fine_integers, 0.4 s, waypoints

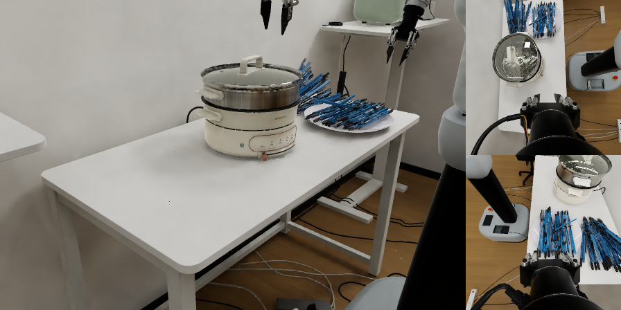R 408 -500 205, 4 45 -89, 100 0 5, 44. L 409 205 379, 18 -17 -97, -98 -1 -18, 43. Camera -132 948 483, 61 -69 -40, -75 -66 0
40831,-50047,20506,-19638,-19884,-5180,4362,40878,20464,37891,-21904,22094,-3919,4272

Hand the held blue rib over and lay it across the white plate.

done
